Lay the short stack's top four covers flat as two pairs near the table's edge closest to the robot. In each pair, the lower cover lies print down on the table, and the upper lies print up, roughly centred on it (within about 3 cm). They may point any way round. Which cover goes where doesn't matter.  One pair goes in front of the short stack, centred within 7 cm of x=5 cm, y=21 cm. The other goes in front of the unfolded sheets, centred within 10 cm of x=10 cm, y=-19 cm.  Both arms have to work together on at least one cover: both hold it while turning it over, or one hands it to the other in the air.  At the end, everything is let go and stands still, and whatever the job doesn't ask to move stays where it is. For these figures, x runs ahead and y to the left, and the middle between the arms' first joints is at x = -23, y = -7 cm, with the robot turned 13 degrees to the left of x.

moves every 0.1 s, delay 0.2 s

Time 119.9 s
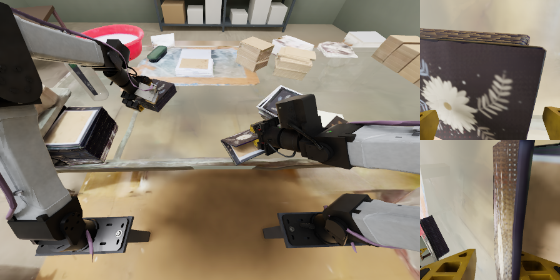C555 R542599328469569565530572437032 L432607379515591539467542415087

R503523494499499499506 L492500476
R502517496500499500505 L490499472
R503513496 L488500472
R504506493 L488500472
R505503490 L489500473
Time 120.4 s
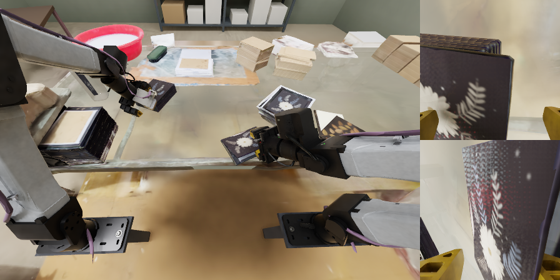C555 R544607324470571564530571436047 L430608373515590540467543416088

R508500486 L490500473
R509499484 L490499472
R510499481 L492499477
R511501478496499497500 L494498483
R511491479494499497500 L497492489
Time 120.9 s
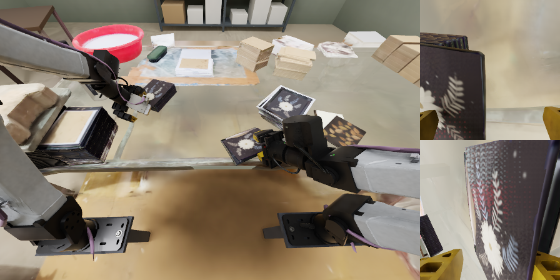C555 R546605320468566567528575440047 L427608365515591540467542416088

R510483480493500496500 L498486491
R509474483493500496514 L499480492
R507468487493500496514 L499476494
R507474488493500496507 L499474498
R508483486492500495507 L502478508509498498494
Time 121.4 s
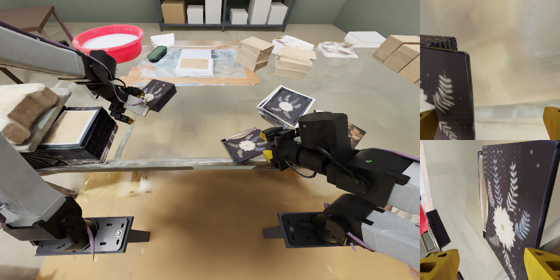C555 R548593316467564569527576442060 L426606363515592537466540415088

R508490486492500495507 L504484514515498498494
R506492489493500496500 L506488517517497498500
R504491492495500497500 L507492517522496497492
R503492494496500498500 L506491519525495496492
R503493495496500498500 L505488516523495497495
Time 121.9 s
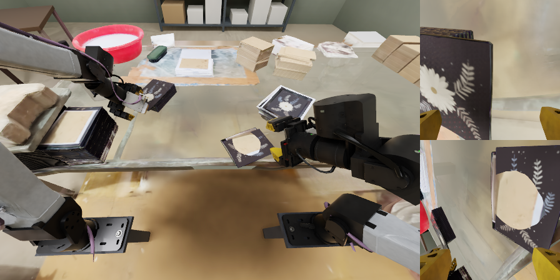C555 R549586313468568566529573439067 L427604366514587547468549419079

R502495497497500498500 L504483520525494497491
R502496498 L504480522527494496491
R502498498 L503481519526494496500
R501497498 L502481518528493496492
R501496499 L501479518531492495492
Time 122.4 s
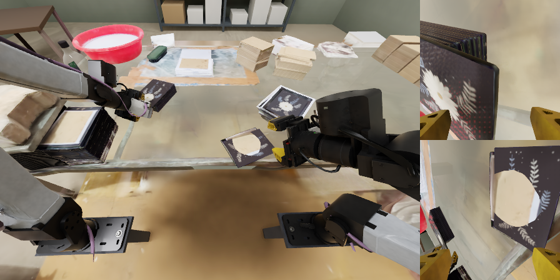C555 R550585312469569565530572437067 L429607368514575565473566430066

R501497500 L501480516533491495489
L501480516533490494493
L500481515528491494495
L499479513525492495500
L498476510519494496500
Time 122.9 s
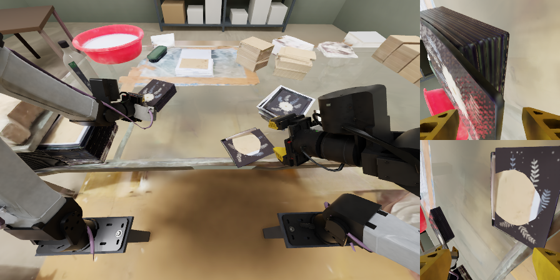C555 R550584312469570565530572437067 L430608371511553584481584449052

L498479507514496497500
L498485503509497497500
L499491500506498498500
L499494499504498498500
L499496498503498498500
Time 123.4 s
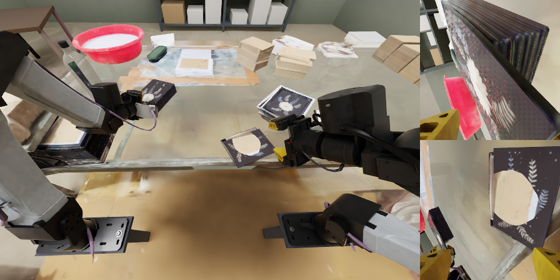C555 R550584312469570564530571437067 L429603375509541591484590460051

L499497498503499498500
L500498499
L500498500
hold
hold
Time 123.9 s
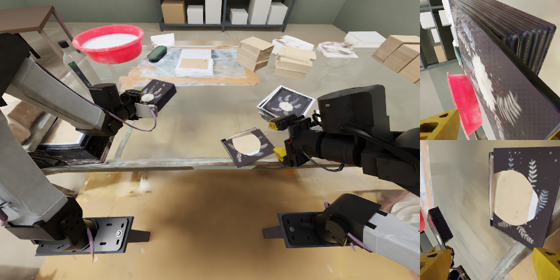C555 R550584312469570564531571437067 L429602374508538592486592463051

L500502499
L500502499
L500502499
hold
L501502499
L501502499
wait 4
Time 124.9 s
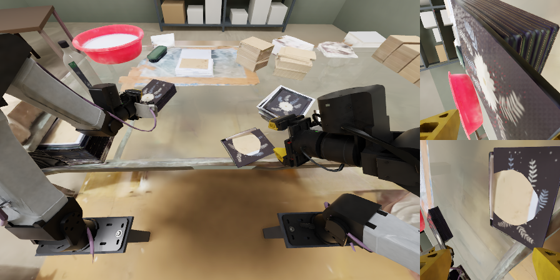C555 R550584312469570564531571437067 L429602374508538592486592464051

L502496502499502500493
L503492505499503500493
L503485506500503500486
L503474508501502501489
L503467509503502501480
L503462509504501501486
L502464510504501501481
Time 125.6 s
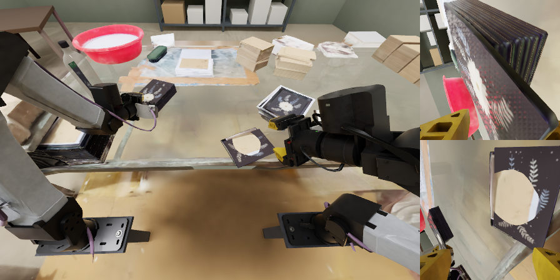C555 R550584312469570564531571437067 L430602374510542590486590460028

L502468509503501501487
L502472508503501501486
L502479505501501501492
L501491501
L500500498497500501500
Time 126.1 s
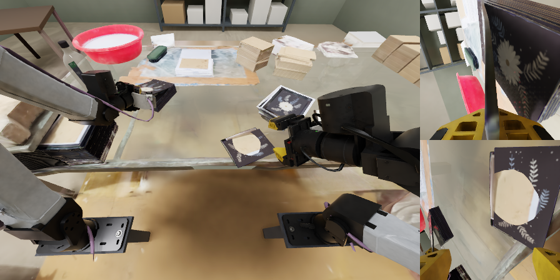C555 R550584312469570564531571437067 L430591378510536593486593466004

L500497498
L501496498
L500497498
L500497498
L500497498
L500497498
L500497498
L500498499
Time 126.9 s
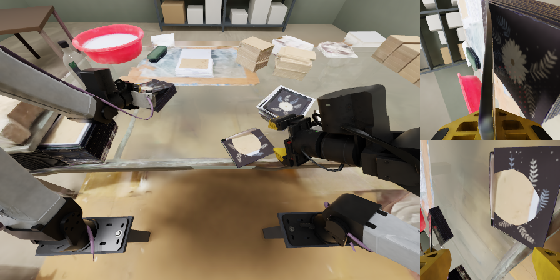C555 R550584312469570564531571437067 L430591377510537592486592465004

hold
hold
hold
hold
L500494501
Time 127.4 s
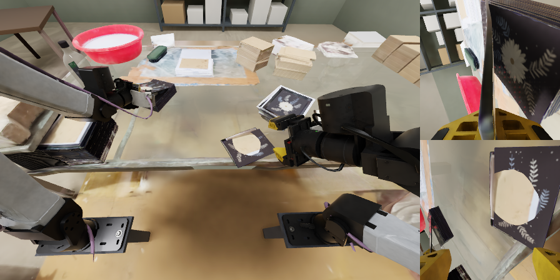C555 R550584312469570564531571437067 L430590377510538592486592463004

L500488501
L499478498
L498468496
L501459488501501500497
L505451483502502499497
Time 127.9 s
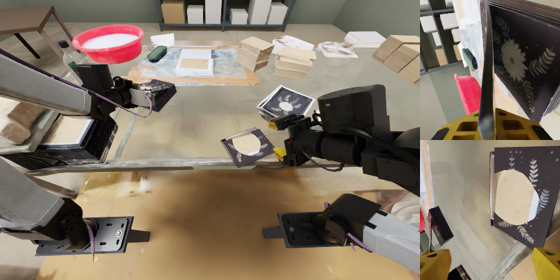C555 R550584312469570564531571437067 L430588375510542590485590460004

L512459475501504499497
L519474469499506498497
L523491464495507498497
L523503460492508497497
L523503459492507497497
